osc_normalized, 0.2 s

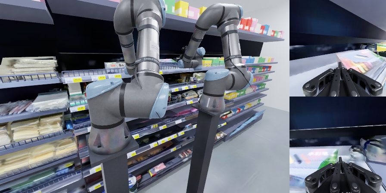R 620 -576 690, 96 7 -28, 6 -100 -4, 0. L 615 -240 696, 84 -52 -15, -52 -85 7, 0. Camera -396 392 732, 82 -47 -31, -50 -87 0

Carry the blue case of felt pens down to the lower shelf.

[-0.002, 0.002, 0.054, 0.000, 0.000, 0.000, 1.00, -0.001, 0.000, 0.052, 0.000, 0.000, 0.000, 0.99]
